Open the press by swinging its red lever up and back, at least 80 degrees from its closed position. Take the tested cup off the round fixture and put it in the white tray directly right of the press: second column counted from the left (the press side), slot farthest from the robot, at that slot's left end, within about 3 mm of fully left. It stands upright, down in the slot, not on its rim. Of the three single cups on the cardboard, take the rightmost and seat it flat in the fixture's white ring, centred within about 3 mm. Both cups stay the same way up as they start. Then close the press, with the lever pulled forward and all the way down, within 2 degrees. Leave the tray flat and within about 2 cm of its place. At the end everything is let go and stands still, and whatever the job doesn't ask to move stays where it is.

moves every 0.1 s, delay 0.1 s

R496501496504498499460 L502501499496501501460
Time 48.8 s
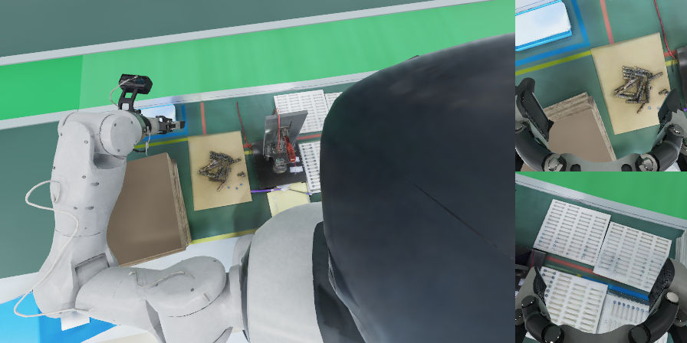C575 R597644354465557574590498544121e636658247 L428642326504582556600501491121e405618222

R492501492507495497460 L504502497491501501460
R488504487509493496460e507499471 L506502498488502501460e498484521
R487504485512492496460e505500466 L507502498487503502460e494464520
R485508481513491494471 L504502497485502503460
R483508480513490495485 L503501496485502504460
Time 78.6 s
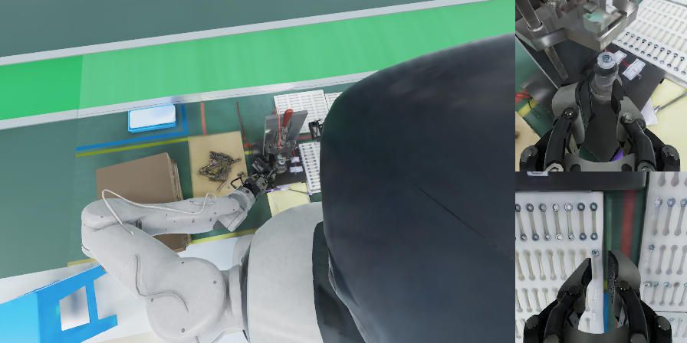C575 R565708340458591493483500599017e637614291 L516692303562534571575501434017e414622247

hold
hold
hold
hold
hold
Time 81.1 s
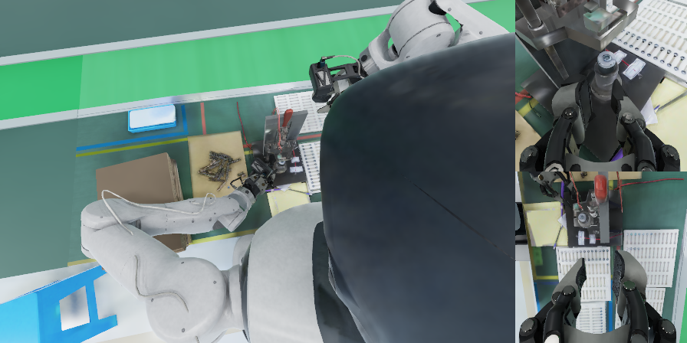C575 R538626329448585492484500599031e636583290 L516692303562534571575501434017e413622247

R483494499
R486494500
R489495500
R491496501
R493496501
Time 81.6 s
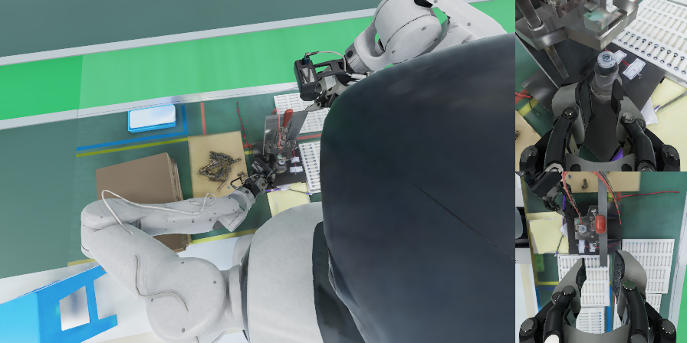C575 R532624329449585491484500599031e630581293 L516692303562534571575501434017e413622247

R493496501
R494496500
R494496500
R494496501
R496497501e498493499
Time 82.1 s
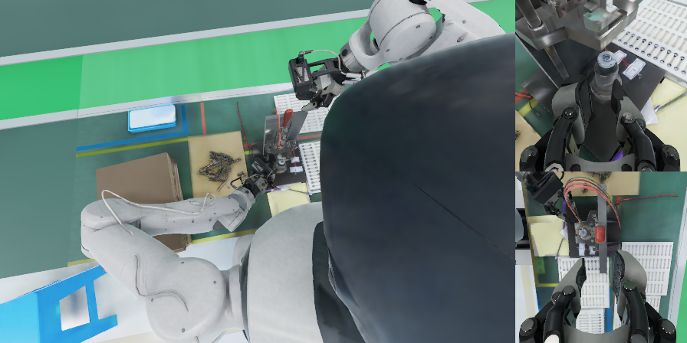C575 R529623329449585491484500599031e629580294 L516692303562534571575501434017e413622247

R498498501e500494498
hold
hold
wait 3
R494510499 L494497493
R488521498500500501500 L489494486
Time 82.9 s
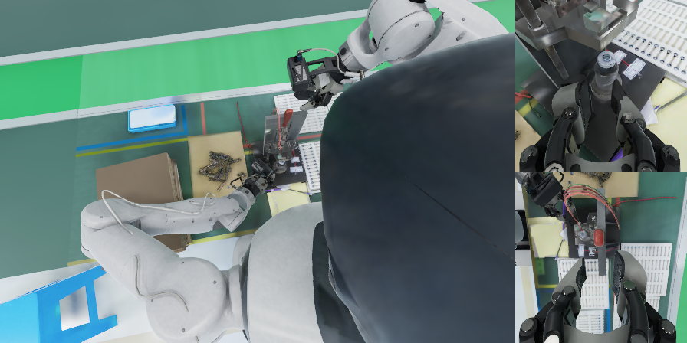C575 R528623329448585492485500599031e628579294 L516691302562534571575501434017e413622246

R487525495499500500493 L485493482
R489522495499500500493 L485493483
R494512495501499501482 L484493483500499500500
R499506495502499502486 L485493483
R501501492506500507491 L491496489
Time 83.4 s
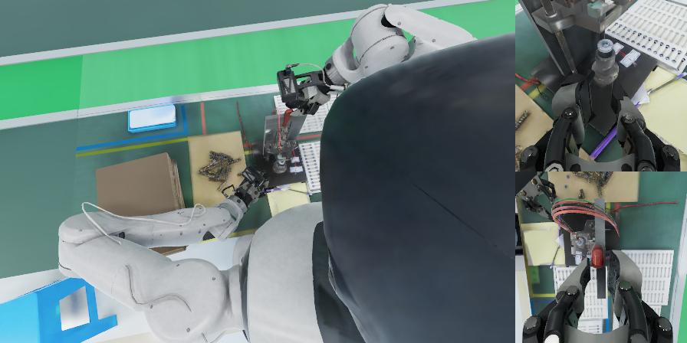C575 R523631328447584493484498599017e627582295 L509688294562533571575501434017e408617239

R501499489510500512500 L497499497
R502499485511498513500
R503500483512498513500
R503501483512497513500e530526480
R503502482512496513500e528527479
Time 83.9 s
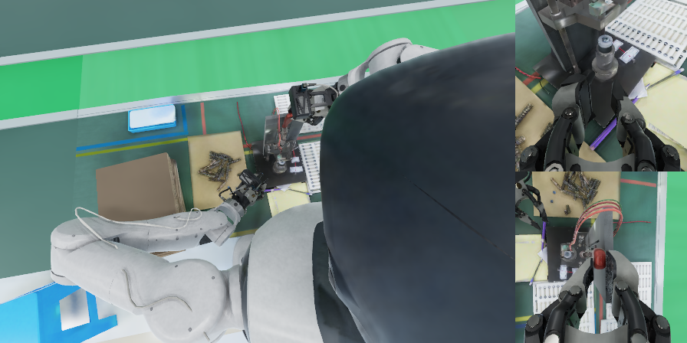C575 R523630324431572508485474596013e640589288 L507687292562534571575501434017e407616236

R503504483512497513500
R503505482513496512500
R503507482513496511500
R503507482513496510500
R503509482513495510500
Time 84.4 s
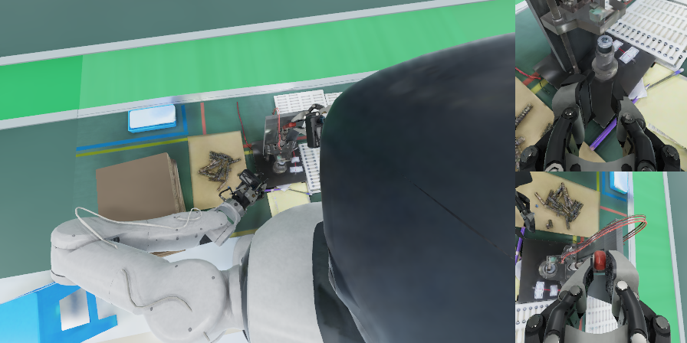C575 R524630317416551520487447584013e651599278 L507687292562534571575501434017e407616236

R503510482513494509500
R503512482513495508500
R502513483513495508500
R502515483514494507500
R502516484514494506500
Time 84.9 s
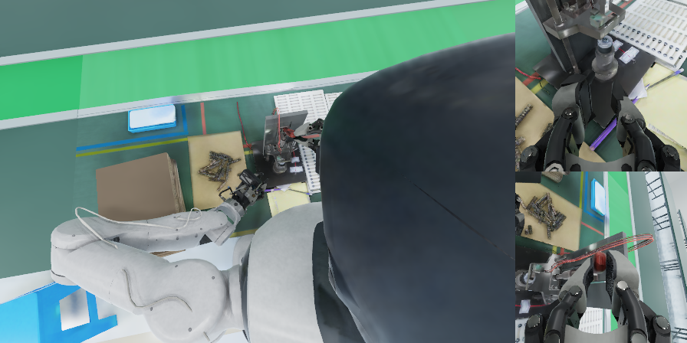C575 R524633311408530523491423564014e657605268 L507687292562534571575501434017e407616236

R502517485514495506500
R502517486514495505500
R502519487514495504500
R502518489515496504500
R502519490515497504500
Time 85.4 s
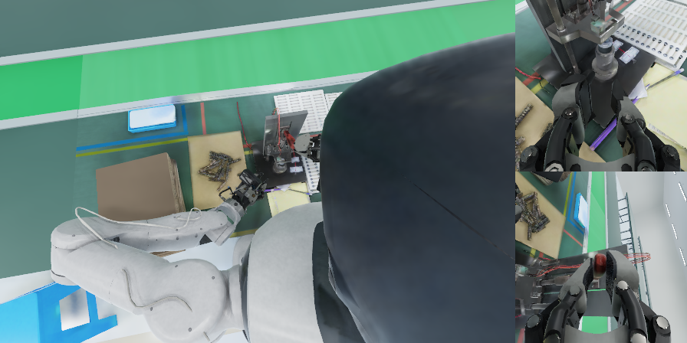C575 R525639304403513521495407536014e658608265 L507687292562534571575501434017e407616236

R502520491515497503500
R501520492516497503500
R501520494516497503500e496514504
R500520495515498502500e495515504
R500519497515499502500
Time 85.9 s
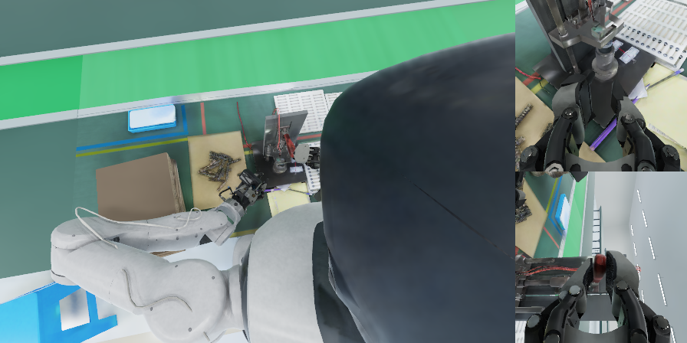C575 R525646300401501517500400505014e657613267 L507687292562534571575501434017e407616236

R500516498513500502500
R500514499511500502500
R500513500510500501500
R500513500510500501500
R500508500505500501500
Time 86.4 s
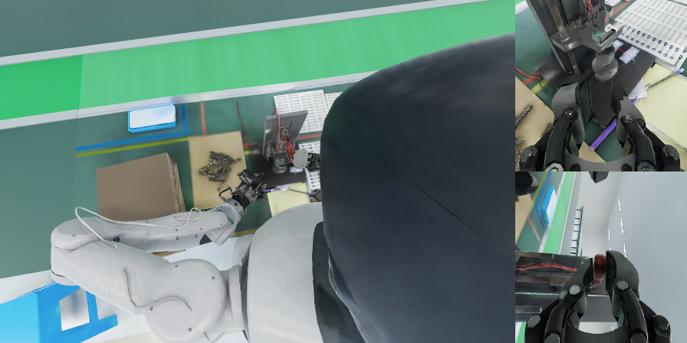C575 R526652300401493515504402481013e654617269 L507687292562534571575501434017e407616236

R500504500
R501503500499501499532
R503502500499501499532
R514501497498500500527
R521500495498500500510
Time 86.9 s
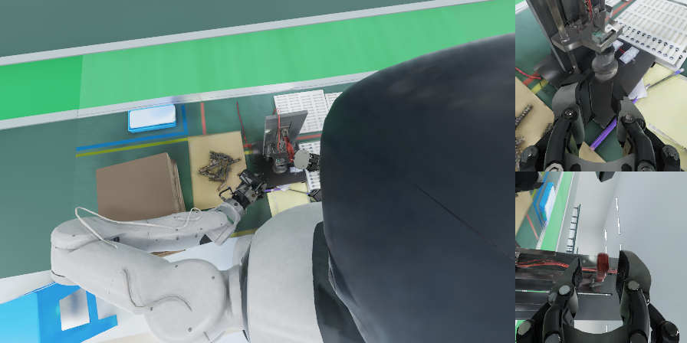C575 R527654300401493516504402479043e654618269 L507687292562534571575501434017e407616236

R518501498499501499505
R515500498
R514499498499500500500
R514500499
R511499499
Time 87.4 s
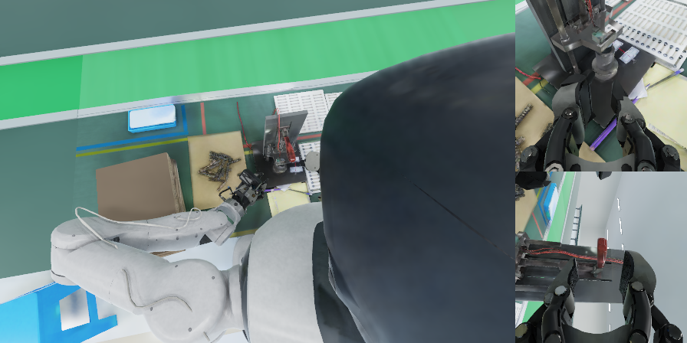C575 R535654298401494516503402481050e658614263 L507687292562534571575501434017e407616236

R509499499
R507499499
R506499499
R505499498
R506499499499500500500
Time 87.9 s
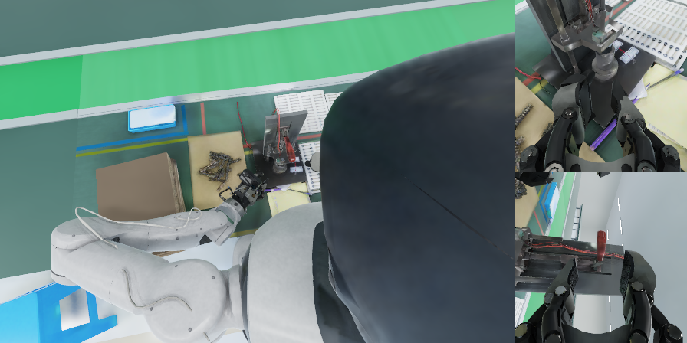C575 R539654298401494516503402481050e660613259 L507687292562534571575501434017e407616236

R505499498
R503499499
hold
hold
hold
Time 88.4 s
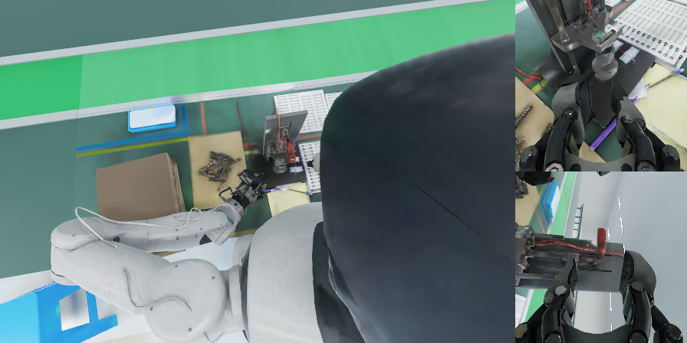C575 R540654297401494516503402482050e660612258 L507687292562534571575501434017e407616236

hold
hold
hold
hold
hold
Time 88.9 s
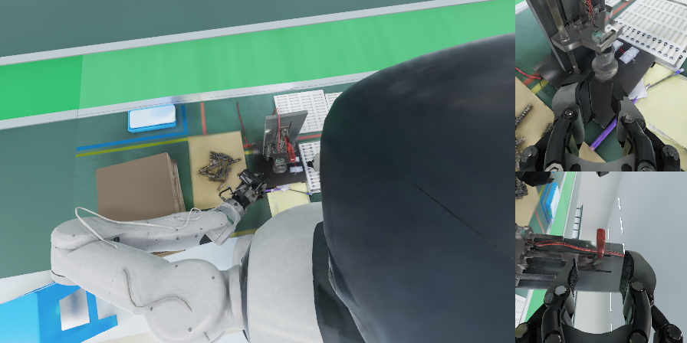C575 R540654297401494516503402482050e660612258 L507687292562534571575501434017e407616236

hold
hold
hold
hold
hold
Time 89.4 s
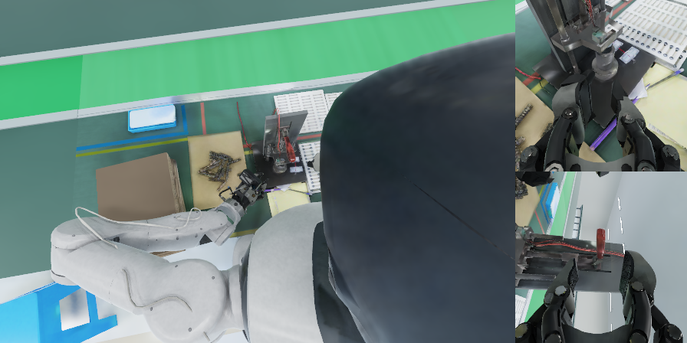C575 R540654297401494516503402482050e660612258 L507687292562534571575501434017e407616236

done
